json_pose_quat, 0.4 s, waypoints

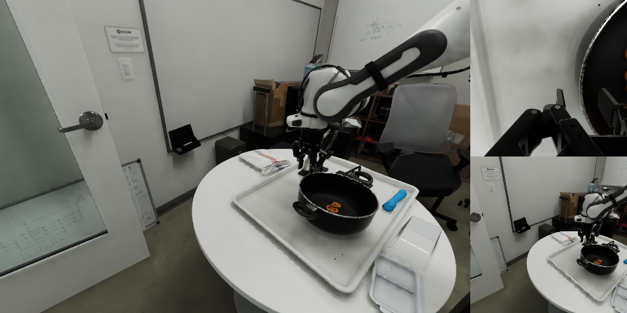R 734 -103 145, 0 0 -100, -99 16 0, 42. Camera 476 533 532, 62 -63 -47, -71 -70 -1
{"arm": {"position": [0.734, -0.103, 0.145], "rotation": [0.001, 0.647, -0.762, 0.001], "gripper": 0.042}}

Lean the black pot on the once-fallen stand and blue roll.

{"arm": {"position": [0.728, -0.106, 0.090], "rotation": [0.003, 0.648, -0.762, -0.001]}}
